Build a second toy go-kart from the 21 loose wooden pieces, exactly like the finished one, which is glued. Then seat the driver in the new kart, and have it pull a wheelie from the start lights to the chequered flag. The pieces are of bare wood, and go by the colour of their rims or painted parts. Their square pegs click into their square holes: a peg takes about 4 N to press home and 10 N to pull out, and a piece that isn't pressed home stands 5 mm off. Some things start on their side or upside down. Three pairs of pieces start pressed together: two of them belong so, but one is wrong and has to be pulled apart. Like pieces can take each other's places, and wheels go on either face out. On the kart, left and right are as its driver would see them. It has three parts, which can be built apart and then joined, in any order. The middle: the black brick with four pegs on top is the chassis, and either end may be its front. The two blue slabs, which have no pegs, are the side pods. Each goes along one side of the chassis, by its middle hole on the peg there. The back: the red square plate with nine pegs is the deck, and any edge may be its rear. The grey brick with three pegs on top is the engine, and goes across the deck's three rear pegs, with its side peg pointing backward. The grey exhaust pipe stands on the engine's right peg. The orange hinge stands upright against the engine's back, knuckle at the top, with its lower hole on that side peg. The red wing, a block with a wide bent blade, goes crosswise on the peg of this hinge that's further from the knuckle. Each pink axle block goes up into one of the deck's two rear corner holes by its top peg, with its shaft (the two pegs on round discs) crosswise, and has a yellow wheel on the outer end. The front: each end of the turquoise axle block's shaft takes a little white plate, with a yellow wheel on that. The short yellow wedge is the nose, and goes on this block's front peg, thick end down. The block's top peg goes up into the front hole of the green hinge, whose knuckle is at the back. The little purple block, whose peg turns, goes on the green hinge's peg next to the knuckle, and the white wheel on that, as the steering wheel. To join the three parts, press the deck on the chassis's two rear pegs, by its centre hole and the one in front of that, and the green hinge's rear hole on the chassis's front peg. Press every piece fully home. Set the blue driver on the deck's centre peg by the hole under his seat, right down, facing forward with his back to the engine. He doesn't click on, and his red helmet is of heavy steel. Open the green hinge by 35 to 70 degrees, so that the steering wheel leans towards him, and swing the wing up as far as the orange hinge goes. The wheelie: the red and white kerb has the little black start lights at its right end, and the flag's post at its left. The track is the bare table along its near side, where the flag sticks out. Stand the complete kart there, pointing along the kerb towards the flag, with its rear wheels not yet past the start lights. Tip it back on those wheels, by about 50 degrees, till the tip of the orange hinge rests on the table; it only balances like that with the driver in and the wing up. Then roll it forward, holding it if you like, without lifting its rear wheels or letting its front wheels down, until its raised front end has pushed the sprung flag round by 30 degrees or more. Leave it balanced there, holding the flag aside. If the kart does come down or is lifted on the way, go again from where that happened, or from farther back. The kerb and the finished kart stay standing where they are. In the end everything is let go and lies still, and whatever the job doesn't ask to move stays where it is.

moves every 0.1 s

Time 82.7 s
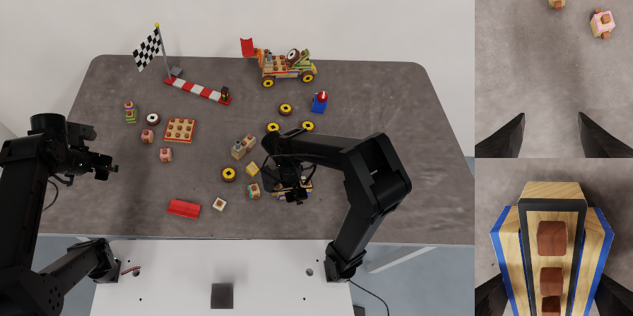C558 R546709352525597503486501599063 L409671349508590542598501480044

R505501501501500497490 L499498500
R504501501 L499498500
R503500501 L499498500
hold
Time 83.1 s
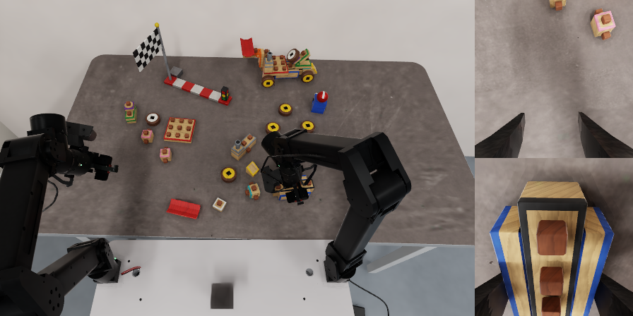C558 R547709352527596503486500599063 L409671349508590542598501480044

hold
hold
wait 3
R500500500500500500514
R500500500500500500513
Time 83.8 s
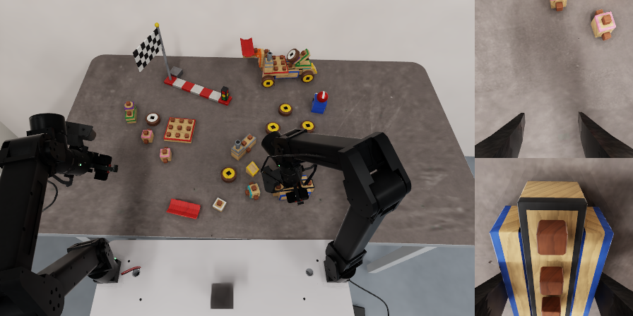C558 R547709352527596504486500599069 L409670349508590543598501480044

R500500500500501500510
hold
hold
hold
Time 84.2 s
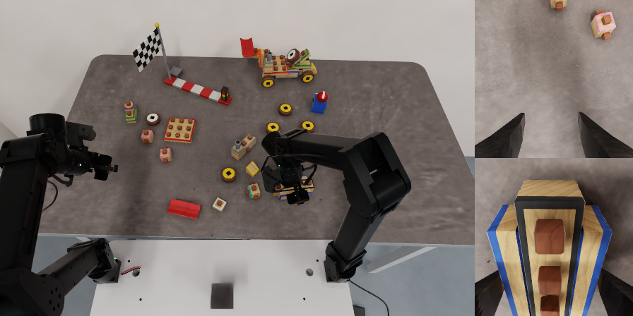C558 R547709353527596504487500599075 L409670349508590543598501480044

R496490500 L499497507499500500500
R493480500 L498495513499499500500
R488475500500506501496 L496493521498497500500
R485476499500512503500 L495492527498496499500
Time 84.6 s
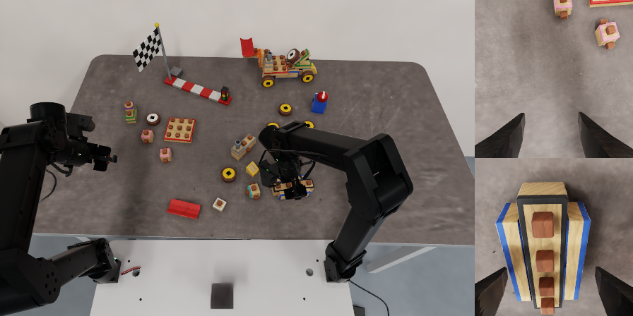C558 R544702354527596504491499600072 L408668355507591541598500483044

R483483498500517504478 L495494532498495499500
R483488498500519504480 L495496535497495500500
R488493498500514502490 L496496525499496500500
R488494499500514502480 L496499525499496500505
